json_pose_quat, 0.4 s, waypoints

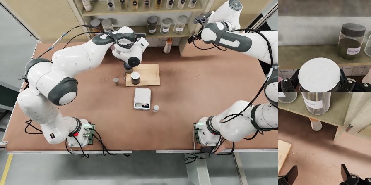R 601 -393 340, 32 12 -94, 36 -93 1, 84. L 632 32 337, 91 -7 -41, -7 -100 2, 78. Camera -92 24 1048, 36 1 -93, -1 -100 -1
{"right": {"position": [0.601, -0.393, 0.340], "rotation": [0.028, -0.968, -0.183, -0.170], "gripper": 0.084}, "left": {"position": [0.632, 0.032, 0.337], "rotation": [0.028, 0.839, -0.026, 0.543], "gripper": 0.078}}

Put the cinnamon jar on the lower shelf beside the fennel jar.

{"right": {"position": [0.600, -0.393, 0.340], "rotation": [0.028, -0.968, -0.182, -0.173], "gripper": 0.085}, "left": {"position": [0.672, 0.063, 0.399], "rotation": [0.069, 0.830, -0.105, 0.543], "gripper": 0.055}}
